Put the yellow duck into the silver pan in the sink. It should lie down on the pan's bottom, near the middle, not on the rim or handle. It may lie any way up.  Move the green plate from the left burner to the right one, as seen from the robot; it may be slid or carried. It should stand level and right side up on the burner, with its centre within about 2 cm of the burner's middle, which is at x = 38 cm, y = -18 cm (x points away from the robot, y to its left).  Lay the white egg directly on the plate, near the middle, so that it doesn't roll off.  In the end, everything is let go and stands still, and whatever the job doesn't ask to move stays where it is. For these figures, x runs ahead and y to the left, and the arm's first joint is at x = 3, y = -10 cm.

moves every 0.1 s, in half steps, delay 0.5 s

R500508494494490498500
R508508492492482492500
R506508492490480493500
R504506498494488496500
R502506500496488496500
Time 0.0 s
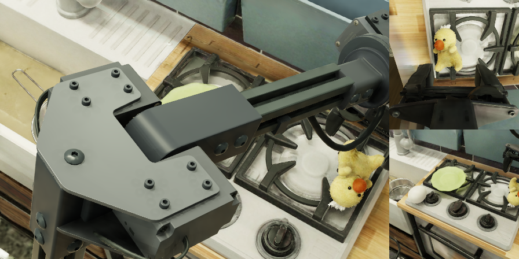C557 R546624330496599512417489555056

R502508498494484494500
R504508496492484494500
R504508500492484494500
R504508502496488494500
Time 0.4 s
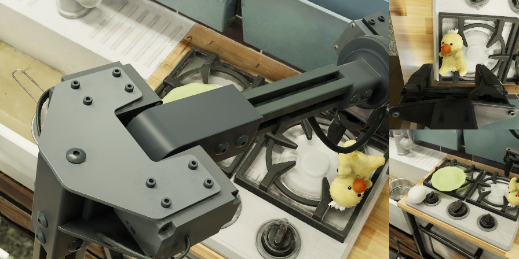C557 R547625328497600507413494548056

R506502504500492496500
R506498504
R506496506
R506496506
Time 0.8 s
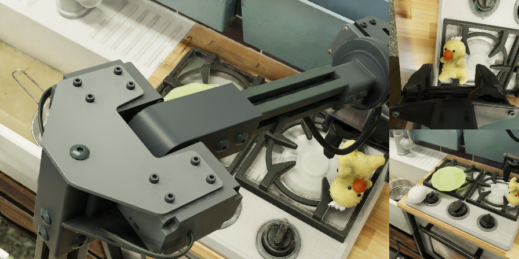C557 R546627326498600500408498540056

R506496504
R506496504
R504496504
hold
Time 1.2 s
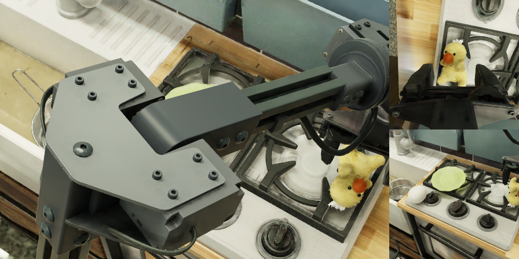C557 R546628326498600499407499538056

R502514502
R502528502
R500522502
R498522500
R498522498
R496524498
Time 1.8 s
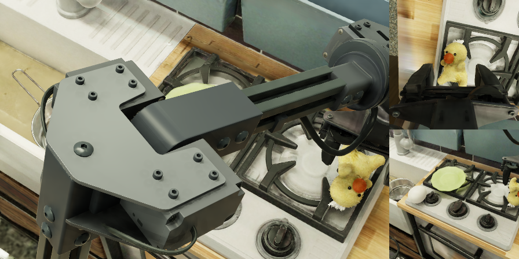C557 R546629326500600500407500537056

R498518498
R498516498
R498516500
R496516500
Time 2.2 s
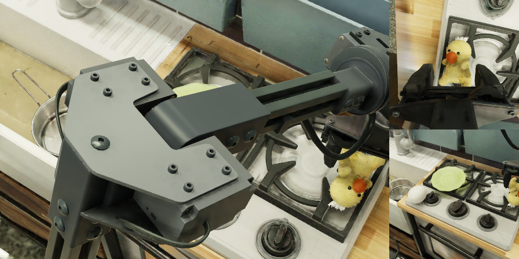C557 R547633327500600500407500537056

R496518498
R496512500
R496506498500502500494
R496502500500502500494
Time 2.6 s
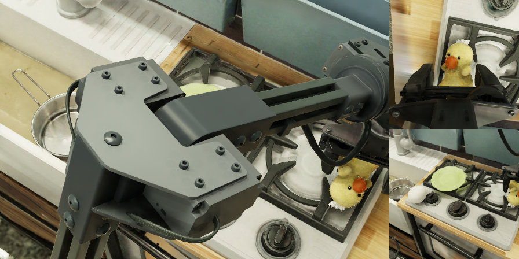C557 R547636327500600500407500537056

R496502500500500502488
R498500500500500500488
R498500498500502502488
R500498500500500500488
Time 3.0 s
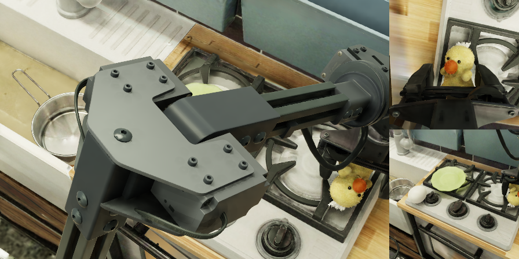C557 R547638327501600500407501536054

R500500500500500500488
R498500500500500500488
R498500500500500500488
R500500500500500500488
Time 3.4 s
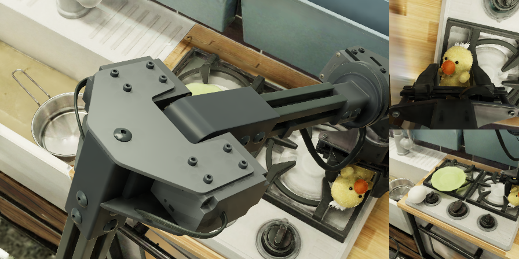C557 R547638327500600500407500536037

R502500500500500500494
R500500500500500500494
R500500500500500500494
R498500500500500500504
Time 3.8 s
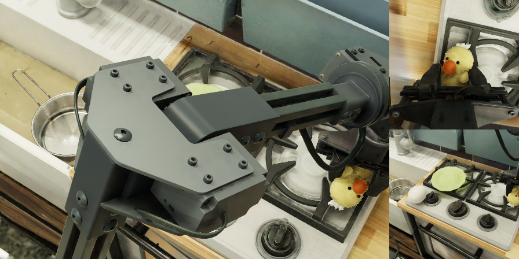C557 R547638327500600500407500536033

hold
hold
R500476502
R502452504500502500500
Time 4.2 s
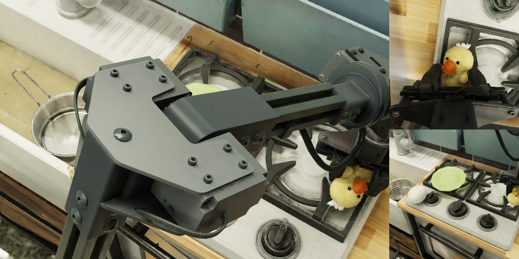C557 R547639327500600500407500536032

R471444512500516500500
R443442517502530498500
R429456526502528498500
R425480526500522500500
R437490524498518500500
R439490526500518498500
R435490526502522498500
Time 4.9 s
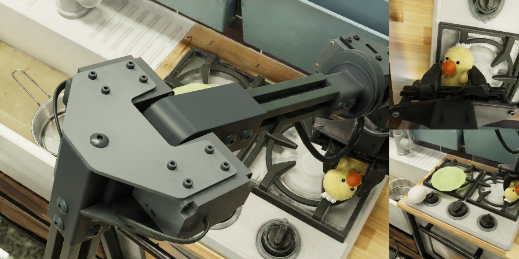C557 R542630328500600500412500547032

R439494522500518500500
R439492526502518498500
R436492528502522498500
R439492526502516498500
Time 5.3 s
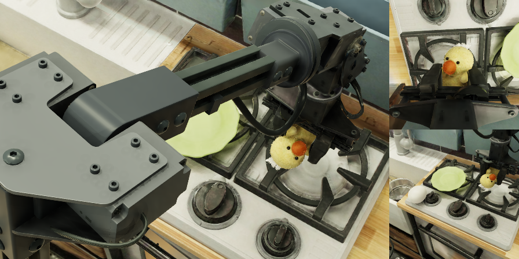C557 R529628333499600499422500563032

R439492526502516498500
R434494528500522498500
R439494526502518498500
R437494524502516500500
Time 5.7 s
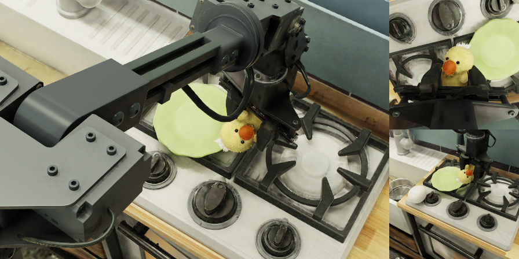C557 R516627337498600498435500576032

R435494524500522500500
R439494524500518500500
R437492526502518500500
R434492528502522498500
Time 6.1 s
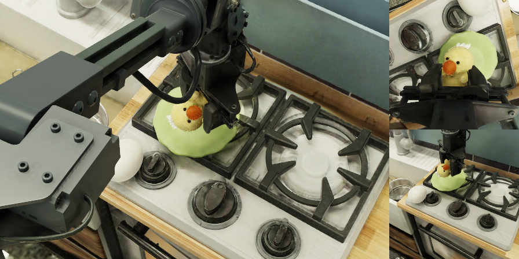C557 R504626342499600498448501585032

R437494524500518500500
R435494522500516500500
R431494526500522500500
R437496526500518500500
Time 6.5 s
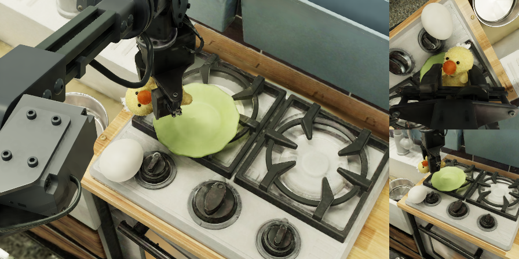C557 R492626346498600498464501593032

R439510524500516500500
R437524522498520500500
R447524519498514500500
R467536512
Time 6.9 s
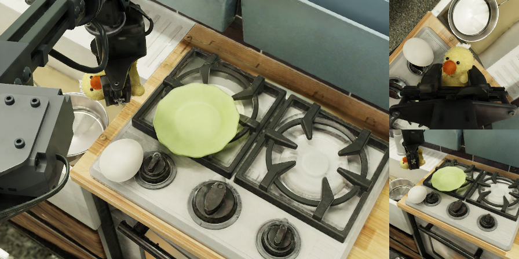C557 R480625350499600499482501598032

R482544507
R490546503
R494538502
R494534498
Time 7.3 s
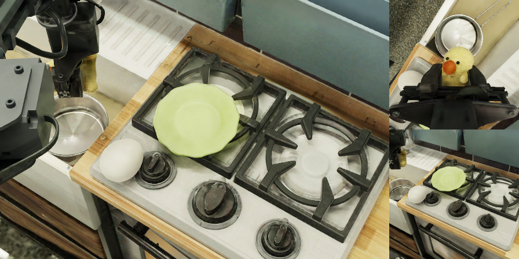C557 R468629353499600496495504600032

R496518498
R498516498
R500516500
R500518500
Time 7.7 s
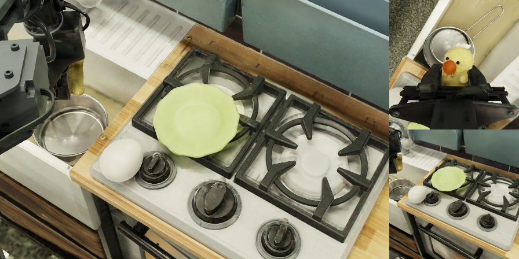C557 R466635356499600500494500600032

R498518498
R500518498
R500518498
R498512498
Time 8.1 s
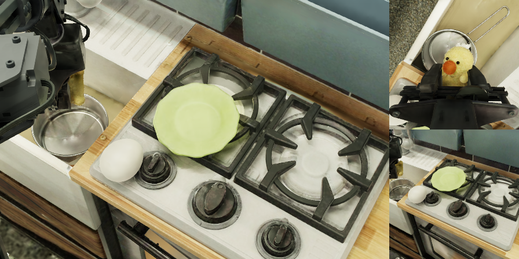C557 R466639356499600500494500600032

R500506498
hold
hold
hold
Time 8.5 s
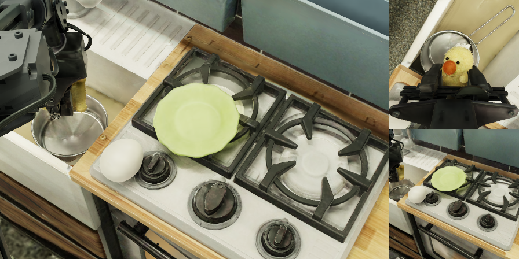C557 R466642356499600500494500600032

hold
R498520498
R496536496
R496530494
R498524494
R498524498
R498526498
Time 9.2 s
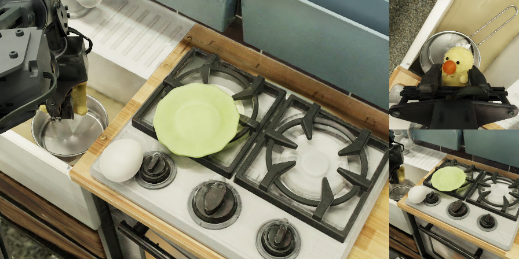C557 R466644356499600500495500600032

R498522498
R500516498
R500514500
R498514500
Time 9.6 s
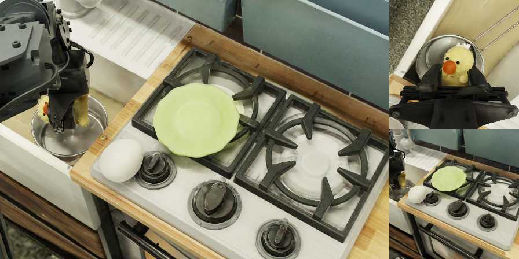C557 R465649355499600500495500600032

R500516498
R500514500
R498508500500500500514
R498502500500500500510
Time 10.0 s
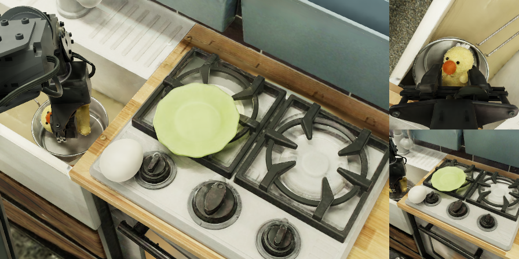C557 R465653355499600499494501600032

R498500500500500500505
hold
hold
hold
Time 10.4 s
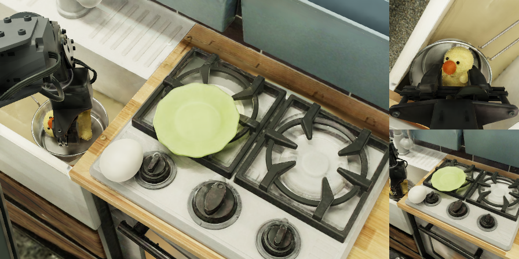C557 R465656355499600499494501600037

hold
hold
hold
hold
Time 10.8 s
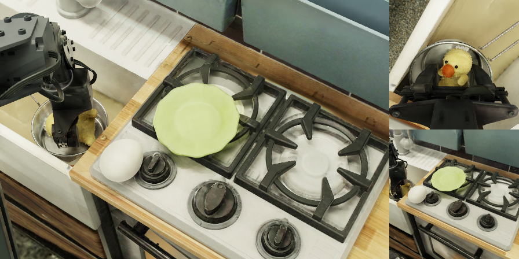C557 R465656355499600499494501600042

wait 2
R500488506
R499476510
R499454510
R498440504
R502414508504510500514
R506402508504518500514
R522410499506524500507
R543420489506530500500
R559452476502530500500
R572478472502532500500
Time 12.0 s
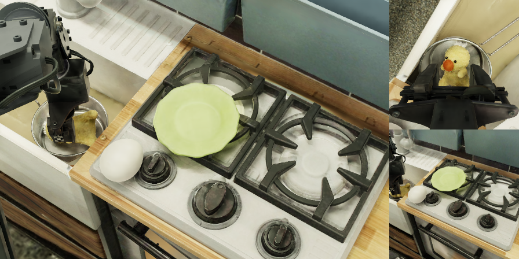C557 R465647353499600495498505600049

R560492472500524500500
R555496485500516500500
R552498495502510500500
R548498497502508500500
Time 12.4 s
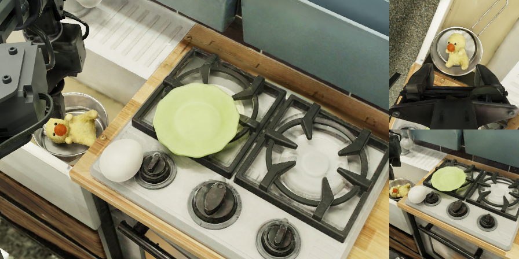C557 R469632353499600500515500599056

R542500496
R534500496
R530500500
R526502502
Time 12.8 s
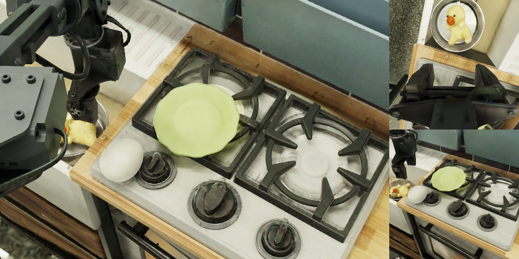C557 R480631349499600499528502596056

R522500503
R522500503
R522502503
R520500503
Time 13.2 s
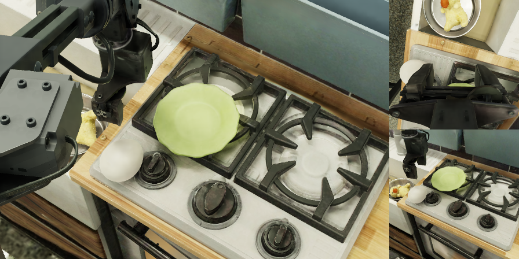C557 R485631349499600499529501596056

R516500501
R510500501
R508498502
R508496504
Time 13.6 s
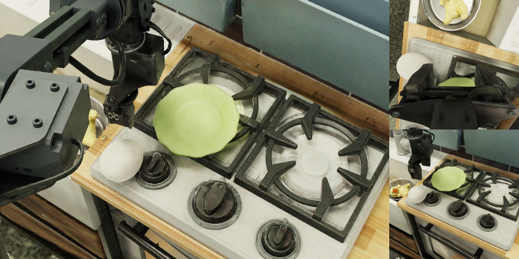C557 R488632348499600498529502596056

R508496504
R508498502
R506498500
R502498500
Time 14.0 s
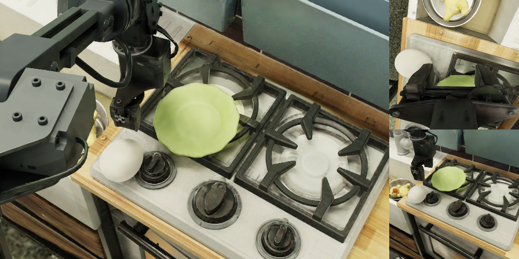C557 R489633348498600497530503595056

hold
hold
hold
R502516506
R505530512
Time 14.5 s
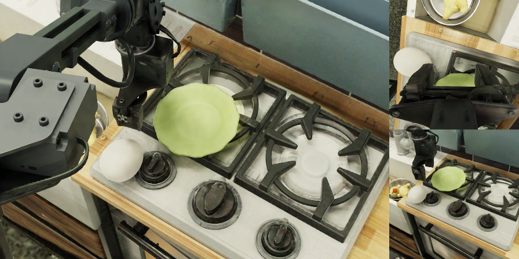C557 R490633348498600498530503595056

R505536510
R504530508
R510516501
R516506495
R522500497
R528500498
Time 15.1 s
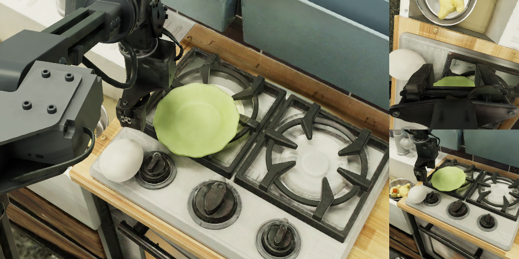C557 R491637350499600498529502596056

R530500498
R530500496
R534500496
R540500498
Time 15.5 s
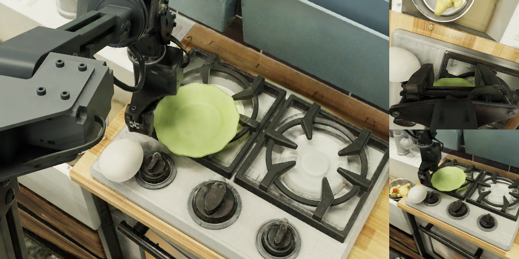C557 R493639350499600498529503596056

R546502495
R548502495
R545500487
R545500479
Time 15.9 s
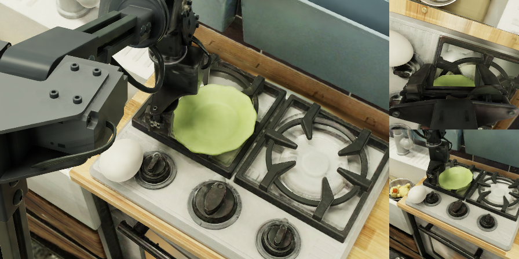C557 R499638350499600499528501596056

R542500469
R540500462
R540502464
R536500472
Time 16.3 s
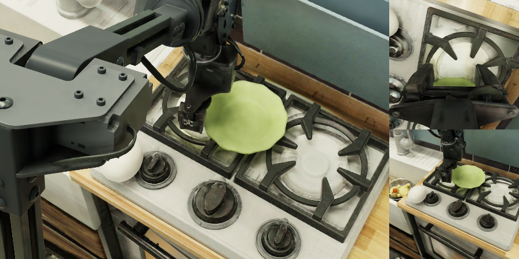C557 R509638350500600500528500596056

R531498476
R523500481
R517500485
R513500489
